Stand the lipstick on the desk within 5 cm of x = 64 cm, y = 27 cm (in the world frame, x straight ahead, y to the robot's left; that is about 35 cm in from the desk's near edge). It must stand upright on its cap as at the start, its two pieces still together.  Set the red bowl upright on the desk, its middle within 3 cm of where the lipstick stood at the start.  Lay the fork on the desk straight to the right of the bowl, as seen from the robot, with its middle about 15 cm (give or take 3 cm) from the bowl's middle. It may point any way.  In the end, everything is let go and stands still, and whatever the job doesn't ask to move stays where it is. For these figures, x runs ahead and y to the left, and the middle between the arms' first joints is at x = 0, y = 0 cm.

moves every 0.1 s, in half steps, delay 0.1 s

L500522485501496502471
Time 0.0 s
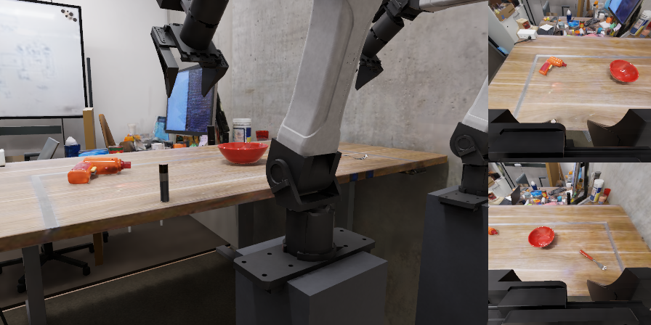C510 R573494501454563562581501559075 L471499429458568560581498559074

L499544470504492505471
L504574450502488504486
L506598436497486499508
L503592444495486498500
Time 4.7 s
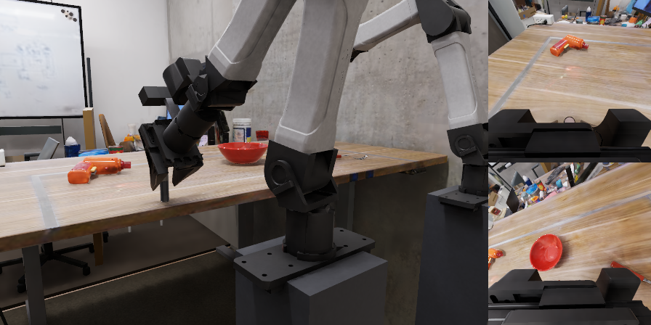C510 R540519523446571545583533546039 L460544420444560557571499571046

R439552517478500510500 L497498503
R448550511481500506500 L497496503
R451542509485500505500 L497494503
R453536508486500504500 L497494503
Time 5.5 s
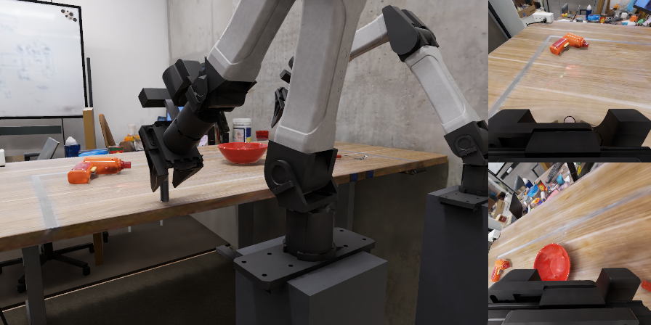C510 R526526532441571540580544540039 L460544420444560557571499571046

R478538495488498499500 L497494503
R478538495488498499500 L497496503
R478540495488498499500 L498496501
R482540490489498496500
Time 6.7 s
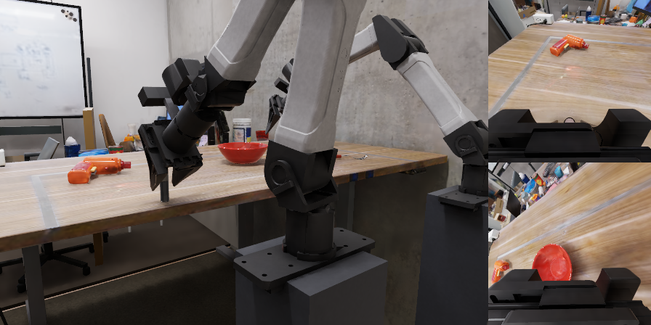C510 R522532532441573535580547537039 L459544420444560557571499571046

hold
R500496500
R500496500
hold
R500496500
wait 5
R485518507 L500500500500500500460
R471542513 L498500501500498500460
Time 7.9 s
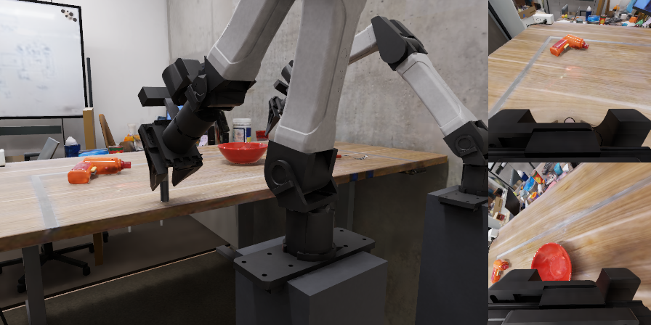C510 R522532532441573535580547537039 L459544420444560557571499571038

R463560519 L500500500500500500469
R465576520 L500500500500500500485
R475568518 L500500500500500500486
R483550521 L500500500500500500486
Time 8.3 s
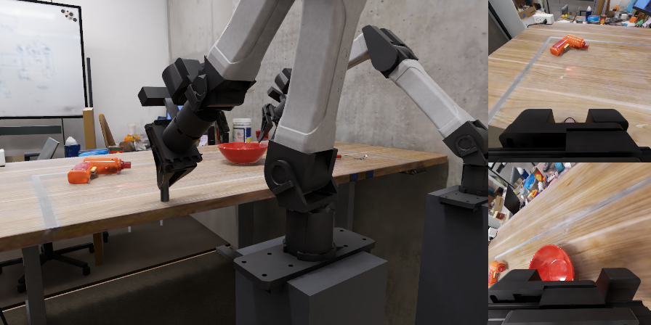C510 R516540533440573533579548538039 L459544420444560557571499571015

R490524518
R494510516
R497506512
R499508512
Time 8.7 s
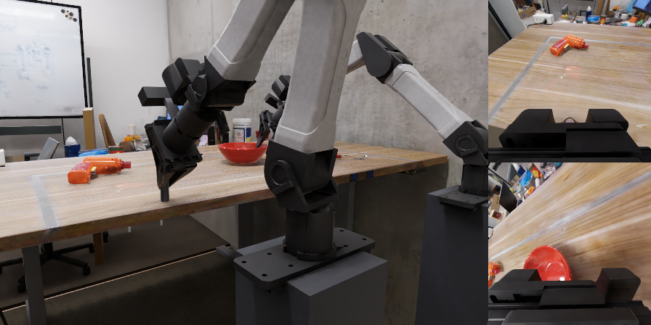C510 R514543534440573533580548537039 L459544420444560557571499571015

R499510512
R499510512
R502512508 L496480506
R502512504 L494464511
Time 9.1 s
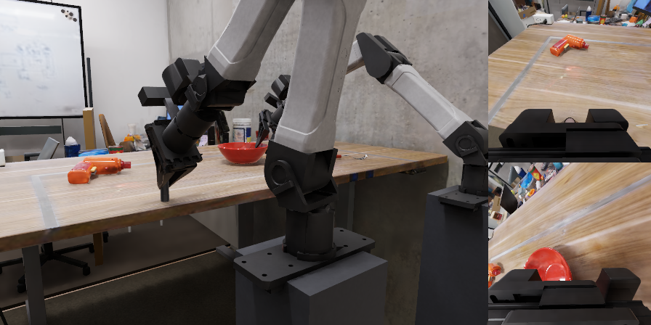C510 R514543536440573534580548538039 L459544420444561557571499571015

R503508501 L493462514
R502506499 L488460521504498505490
R502504499 L490470522
L492476521
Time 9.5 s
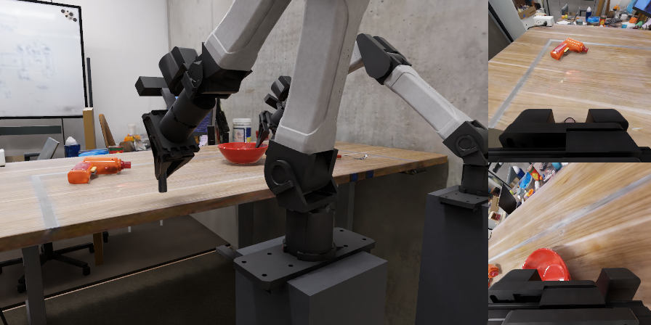C510 R514544536441573535580547537039 L458538422444561557571500571015

R502504499 L491482519
R502504499 L494492516
L496498515
L498504514
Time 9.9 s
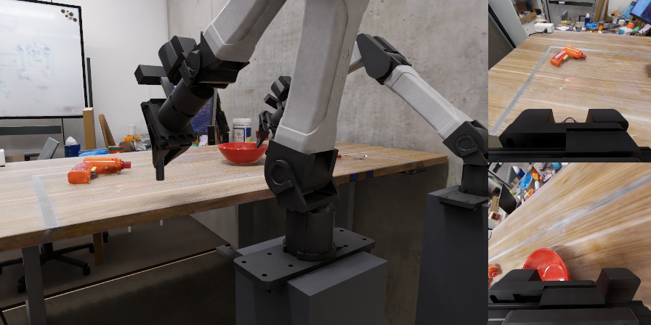C510 R514544536441573535580547537039 L456533425443558558571500570015

L497504512
L498506510
L499508507
L502512504
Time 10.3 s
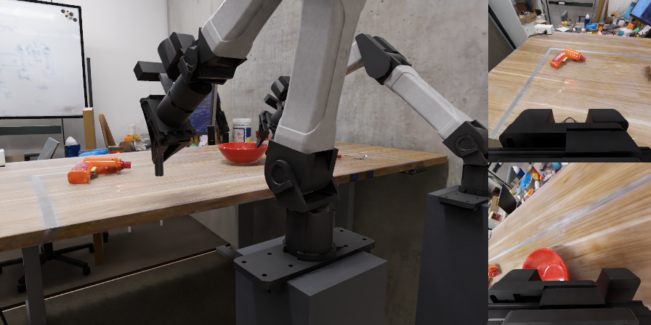C510 R514544536441573535580547537039 L455532427443558558571500571015

L503516503
L503516501
L503512501
L500506500
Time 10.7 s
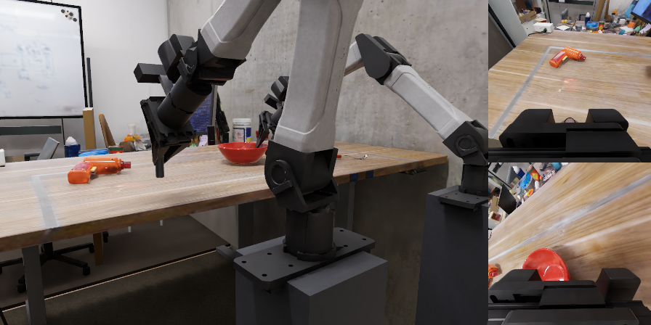C510 R514544536441573535580547537039 L456533427443560557571500571015

hold
hold
hold
hold
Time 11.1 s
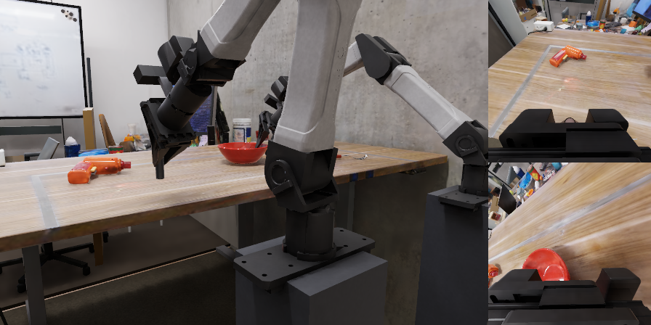C510 R514544536441573535580547537039 L456534427443560556570499571015

hold
R502502499500498500460 L489498529501504502490
R501502497500498500460 L477498556501506502490
R501502497500500500475 L478498552
R501502497500500500495 L473494556501506502490
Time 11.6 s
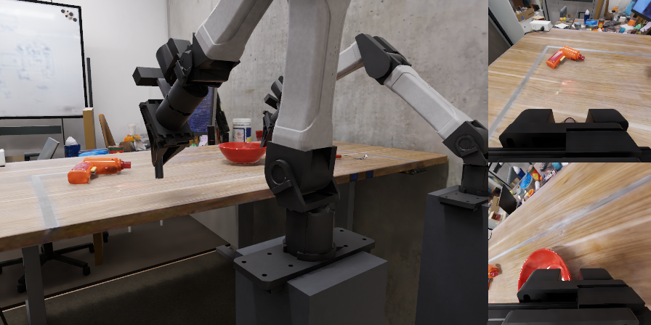C510 R514544536441573535580547537005 L454534432445561557572500570015

R503504497 L469494562501506502490
R503504497 L466494575501508502490
R503502497 L469500576500508500490
R503502497 L469500576500510500490
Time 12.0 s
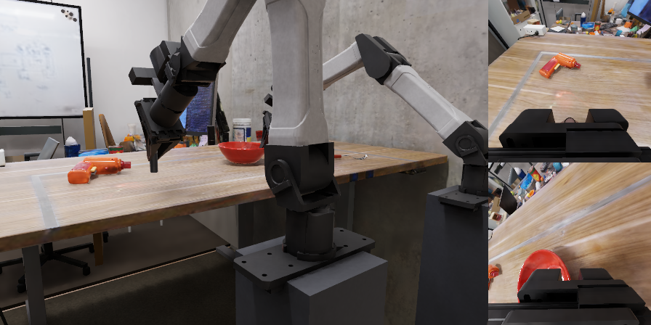C510 R514544536440572535580547538004 L448533444446560559574499568015

R503502497 L469500576500510500490
R503502497 L471502575500510500490
L471502577500512500490
L473504576500512500490
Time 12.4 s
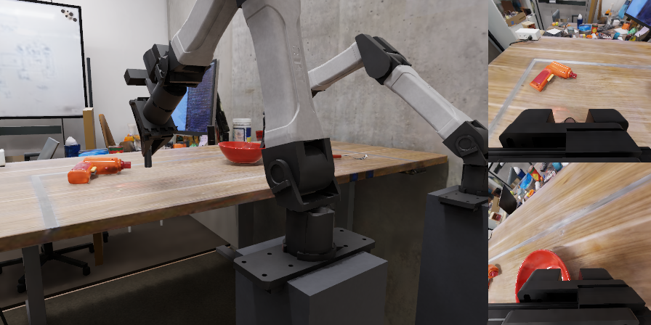C510 R514544536441572535580547537004 L442533457448560561575499566015

L472504579500514500490
L473504581498514501490
L473506581498514501490
L474514578500512500490
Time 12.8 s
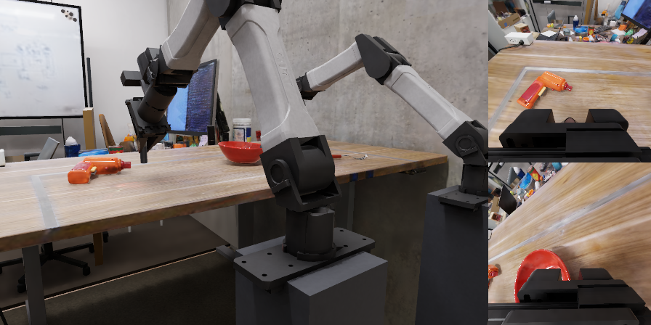C510 R514545536441572535580547537005 L436533470450560563578499563015

L473524576499510498490
L477532565497508499490
R500480496 L487546548497506499490
R499466494 L495552528
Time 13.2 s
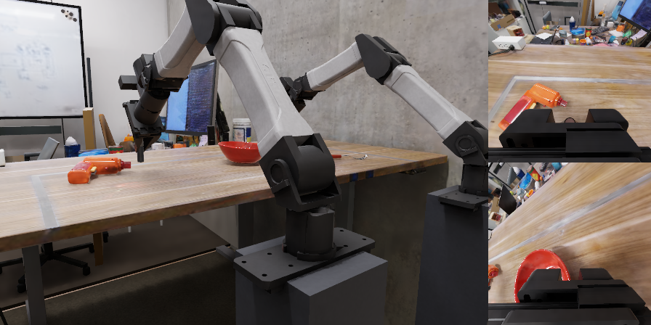C510 R514545536441572535580547537005 L430535483452559564579499561015

R499460494 L499548516
R492452493 L497534508
R487444491506498504495 L496518506
R484440490507498506495 L496510506
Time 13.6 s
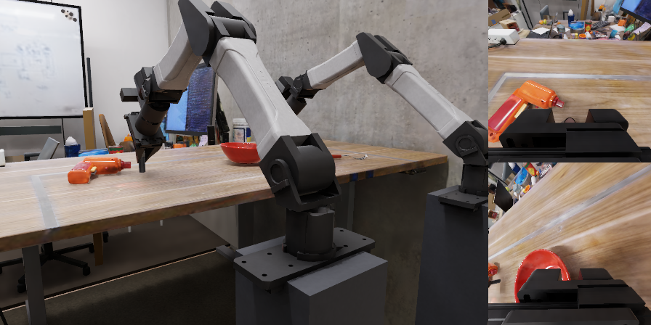C510 R516545534443575532581546535005 L430542485453561563580499560015

R482436490508498507495 L498510505
R483434492508500507495 L499514503
R484434494508500507495 L499516503
R484430494510502508496 L501518502
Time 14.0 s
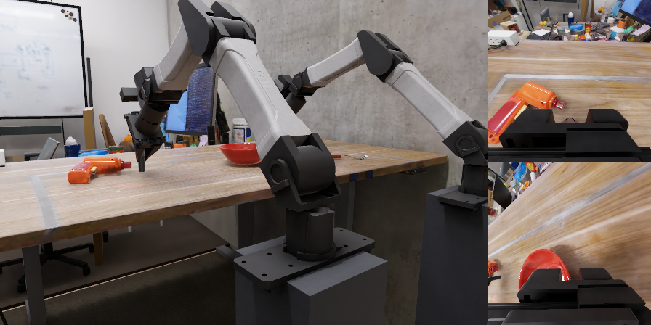C510 R515543531444577531582546536004 L430542485452560564580499560015

R482426495511502510496 L500520500
R482428499511502510496 L502520499
R481430506509502511496 L502520499
R483430510510502513496 L502520499
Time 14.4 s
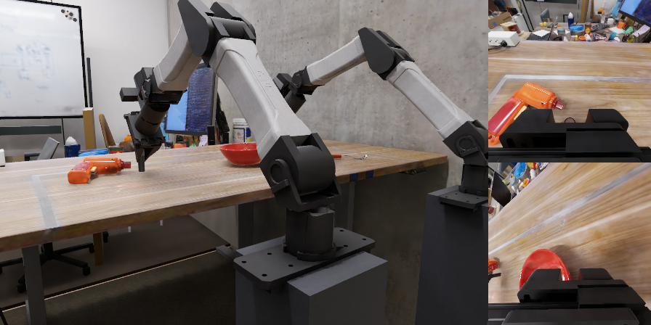C510 R515543529445578531582544536004 L430542486452560564580499560015

R483430512510502513496 L502520499
R483430512510502513496 L504520498
R483430512510502513496 L503514497
R483432512510502513496 L504508498
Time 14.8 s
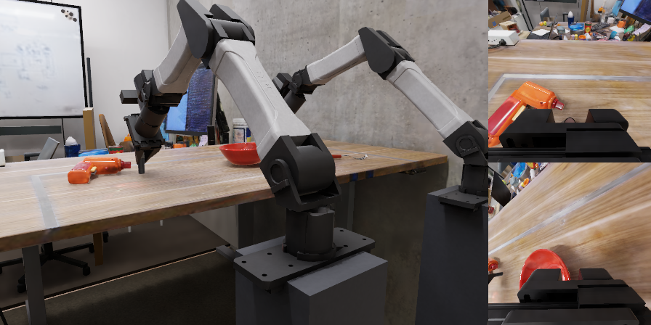C510 R515542529445577531582544536004 L429543486452560564580499560015

R485444511509502511496 L504506498
R487460510506500508496 L503506497
R488478508504500505496 L503506497
R492490506 L503506497
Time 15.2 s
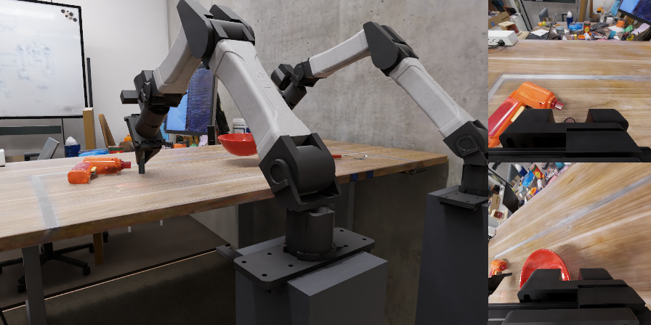C510 R514535530442574534581546537004 L430544486453560565581500559015

R495500502 L503506497
R496504502 L500506496
R498506501 L500504496
R501510502 L500504496
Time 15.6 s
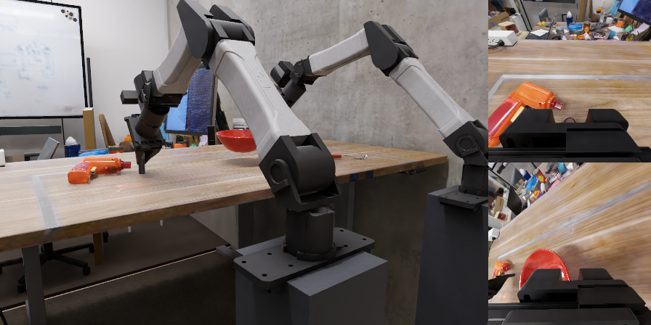C510 R513533530441573535580547538004 L430544486453560565581500559015

R502512499 L500504496
R502512499 L501504497
R502512499 L501504497
R502512499 L501504497
R502512499 L501504497
R502510499 L501504497
R502510499 L501504497
R497510470 L501504497499500498532
R495510441 L501504497500500500532
R495512427 L502502499500500500527
R497496411 L498492505503500501506
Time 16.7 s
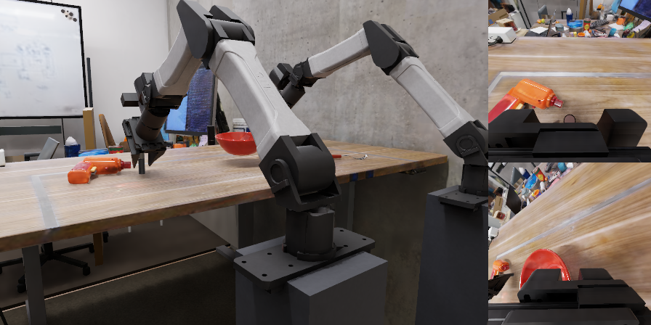C510 R512536526442574534580546538004 L431546485454561564581499559044

R494474415 L494484507
R498464415504504505496 L494484507
R500466436502504505496 L494484507
R501476434502504504496 L494486507
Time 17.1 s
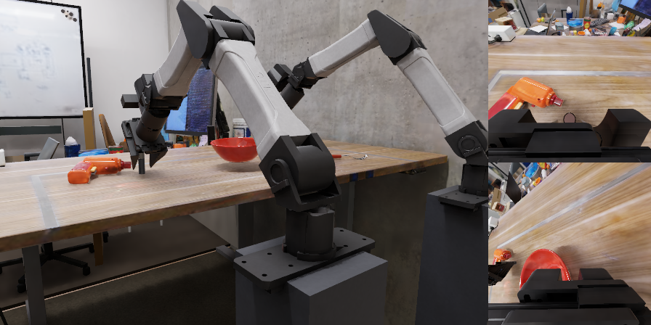C510 R510537512442574533580546539004 L431546485454562564581499559045

R502488428501506502496 L494484507
R503492415500506500496 L497486508
R502490431 L496486506
R496484434 L500478500
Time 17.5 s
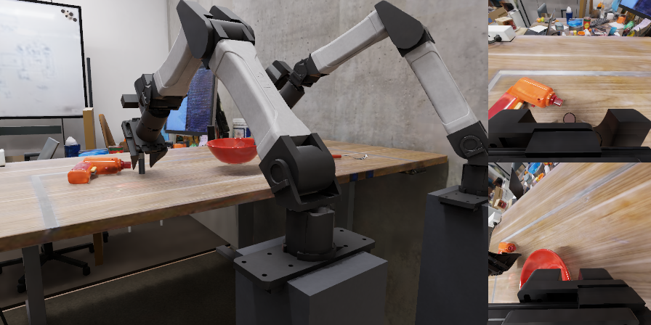C510 R508536500442575532580546539004 L431546485454562564581499559045

R494482434502506504496 L505472491
R494484424502506504496 L512466483
R495486436502506504496 L514466483
R492488435501506502496 L520450471
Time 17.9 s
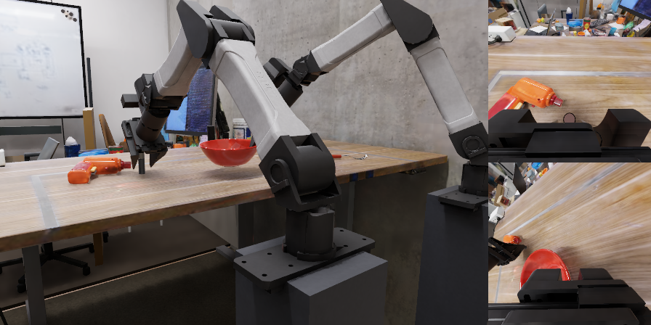C510 R504536488441574532580546539004 L431546484454562564581499559045

R489488437501508502496 L525434464
R485488430503508501496 L531422457
R492488440501506502496 L525430464
R490488441 L527430459
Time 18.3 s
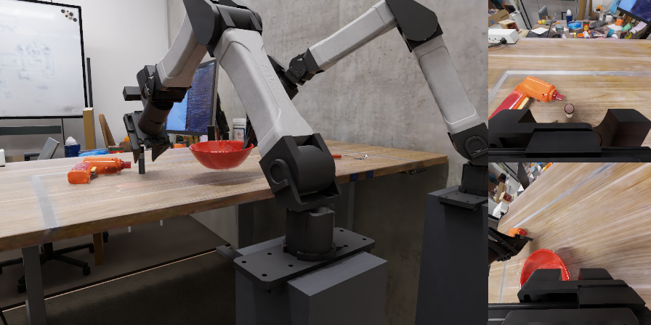C510 R499536476441574532580546540004 L434540481454561565581499559045

R487488442501508502496 L533434452
R480488437503508501496 L539430445497498499500
R480486447502506504496 L531436457
R470484450502506504496 L518432452500494500500
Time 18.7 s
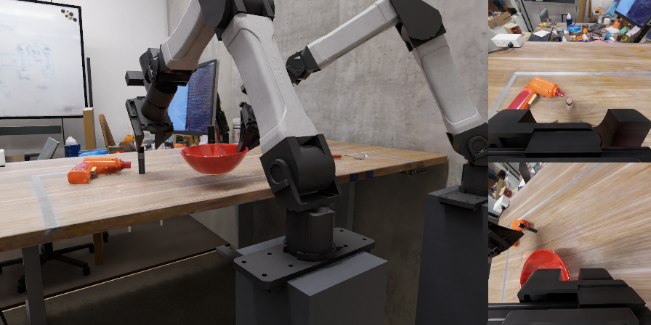C510 R496536465442575532580545539004 L437531476454561564581499559045

R461482454502508504496 L508436441497488499500
R452486447502508504496 L504434432497486497500
R461502454501506502496 L500440443500486500500
R466516450 L482438438501484502500
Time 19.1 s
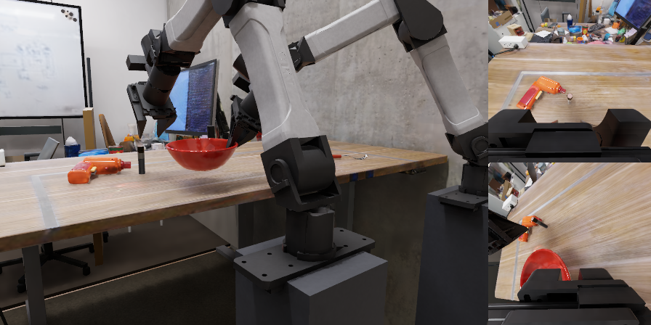C510 R489532455440573533579547540004 L440523470454563563580499560045

R464520450501508497496 L475440430500482500500
R455514446502508499496 L469440422500480500500
R464508455501506502496 L470438439503482503500
R463510453 L467426442504484505500
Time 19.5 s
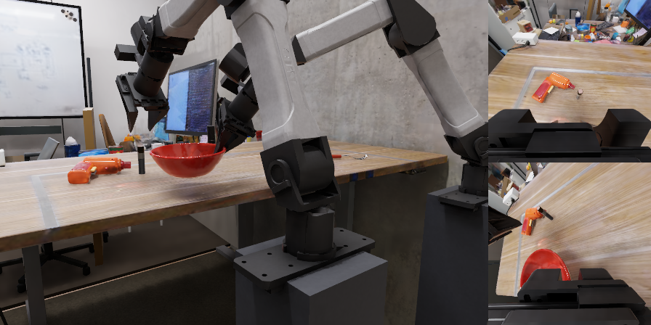C510 R483533444441574533579546539004 L436519461452566558576499565045

R461518454502506499496 L466422441504484505500
R454524446502508499496 L459416435504482505500
R467524456502506499496 L467424447505486506500
R479530472 L471426452506488508500
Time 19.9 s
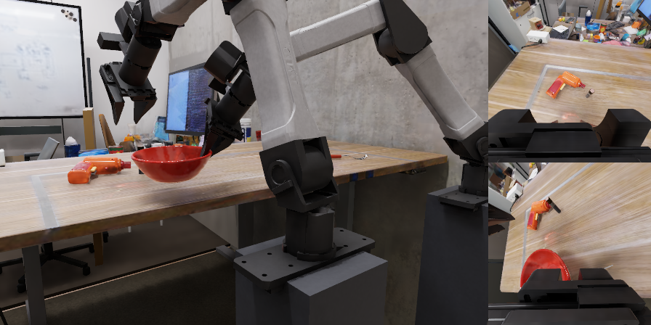C510 R477534435441573533579546539004 L431513452448568553571499571045

R488530492502506499496 L479432455505490506500
R488532503502506499496 L478436453502490505500
R489532505502506499496 L478438457503492507500
R489528501 L483440464505494506500
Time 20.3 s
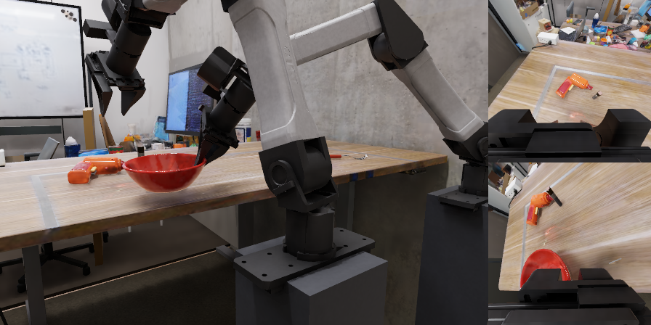C510 R475538431442574533580546539004 L426509446446568550567499574045

R488522499 L490446469502496505500
R488516497 L494450472502496505500
R488514497 L494452478505496506500
R489518501 L500460480505498506500
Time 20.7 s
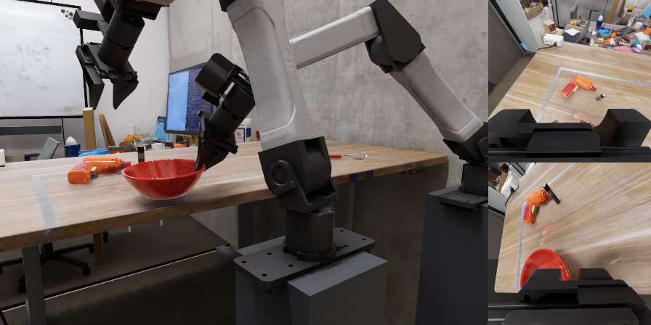C510 R475540430442574534581545538004 L424506443444568548565499576045

R492524502 L503464483502498505500
R495528502 L504464485502500505500
R499530503 L505464487502500505500
R503532503 L505462487505500506500
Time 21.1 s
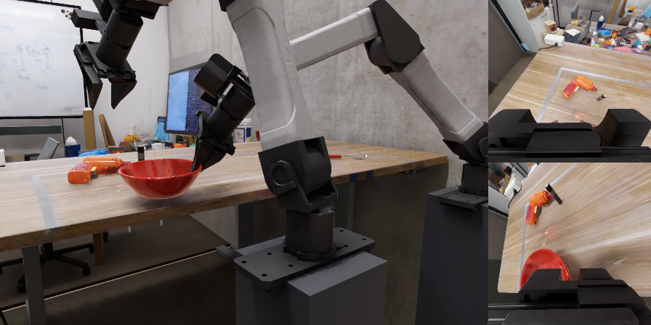C510 R473540430440573534579547538004 L424505442444568548565499576045

R505532502 L504466489505498506500
R506532504 L502476490
R506532504 L500496496
R506532504 L499512498
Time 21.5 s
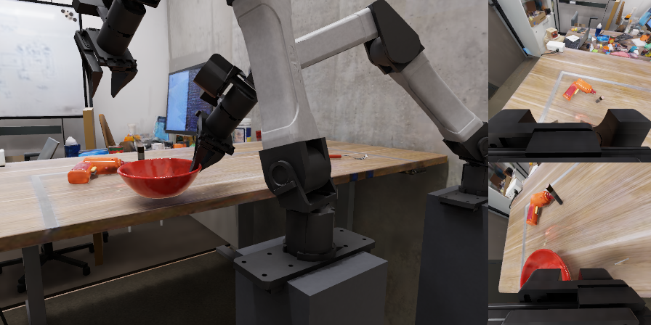C510 R472540430440572534579548538004 L424499441442564550564499576045

R508530503 L497516499
R509524500 L498516501
R509516500 L499516498
R504510500 L500516500
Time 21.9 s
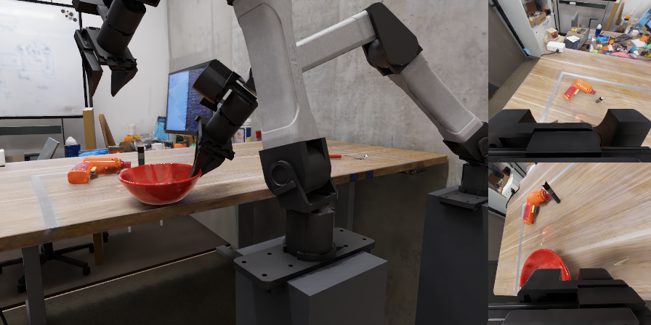C510 R473543430441573535580547538004 L424499441442564550564499576045

R504508500 L500516500
R504508500 L500516500
R504506500 L500514500
R504506500 L500514500
R504506500 L500514500
R504506500 L500514500
R504504498 L498510501
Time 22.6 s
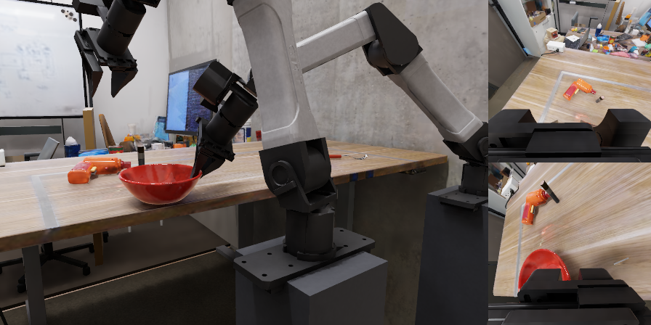C510 R473543430441573535580547537004 L424499441442564550564499576045

L498508501
L498506501
hold
hold
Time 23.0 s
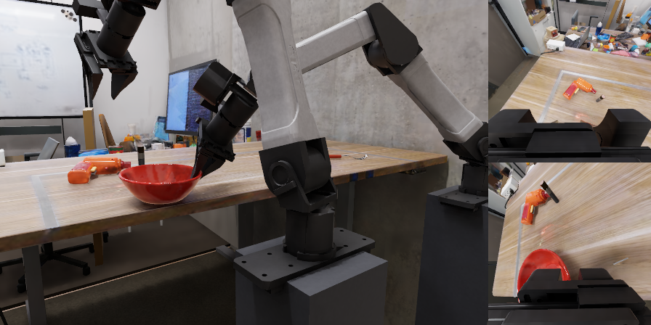C510 R473543430442573535580546537004 L424500441442565549564499577045

hold
hold
R502502499500500500536
R502500499500500500536
R499498498500500500529
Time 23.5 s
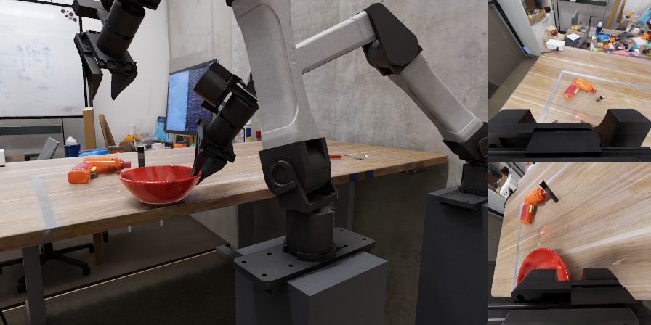C510 R474544430442574535581546537022 L424501441442565549564499577045

R494488501499500503508
R493488503
R493488503
R493488503
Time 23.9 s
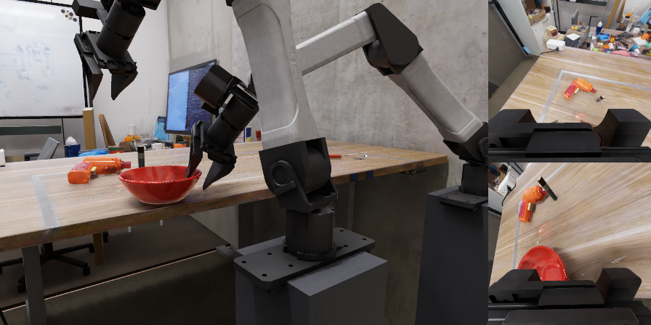C510 R474545430443574535581545537040 L424501441442565549564499577045

R493488503
R500470500
R506454495
R526430499500498504500
R539400504502494508500
R553398524504490509500
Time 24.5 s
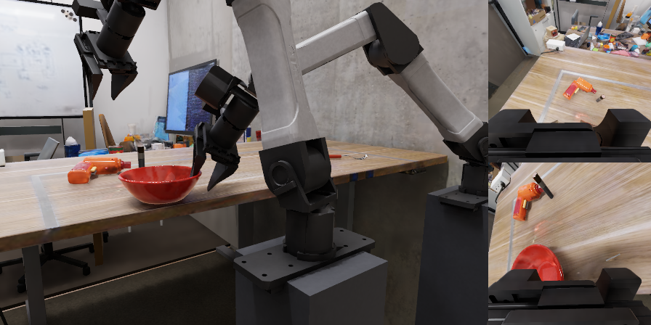C510 R477545430446576535583542538040 L424501441442565549564499577045

R560414545505484506500
R565448560507482501500
R554478556505486498500
R557490557506484495500
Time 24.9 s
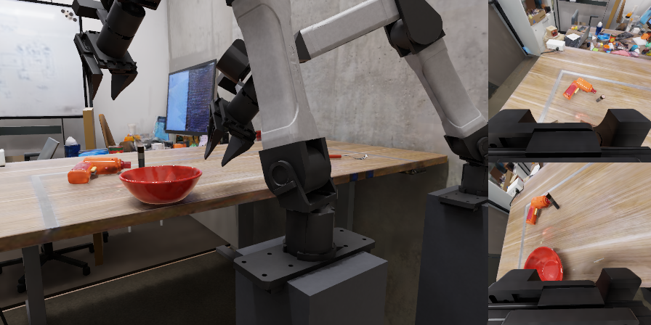C510 R485534435441574533579543544040 L424501441442565549564499577045

R559486552505482496500
R566478558505478498500
R547468549505484502500
R549470550507482501500
